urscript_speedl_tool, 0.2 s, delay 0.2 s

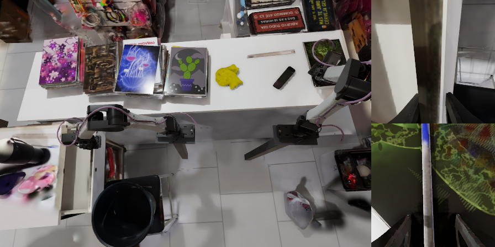R 682 1023 575, 42 77 47, 74 0 -67, 40. L -577 1088 193, -29 96 -3, 95 29 8, 22. Camera 1048, -5 96 27, 100 5 0

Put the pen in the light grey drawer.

speedl(in_tool([0.000, 0.000, 0.000, 0.00, 0.00, 0.00]), a=5) # right
rq_move(142) # right
speedl(in_tool([0.000, 0.001, 0.000, 0.00, 0.03, -0.01]), a=5) # left
rq_move(224) # left
